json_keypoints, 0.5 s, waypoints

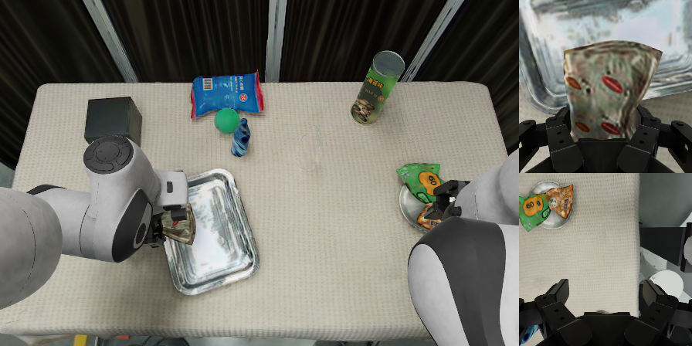R 334 -254 321, 1 0 -100, -100 1 -1, 85. L 413 224 60, -3 0 -100, -98 -19 3, 63. Camera 195 -2 891, 39 2 -92, 6 -100 1
{"right": {"points": [333.2, -254.1, 440.7, 386.6, -254.9, 321.1, 281.7, -253.6, 320.3]}, "left": {"points": [416.5, 223.6, 180.2, 372.3, 216.1, 61.4, 453.8, 231.7, 59.1]}}

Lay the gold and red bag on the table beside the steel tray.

{"right": {"points": [363.2, -279.1, 401.4, 414.2, -263.6, 281.8, 314.2, -295.2, 281.0]}, "left": {"points": [372.6, 324.0, 184.8, 351.3, 319.2, 64.9, 393.4, 327.3, 64.8]}}
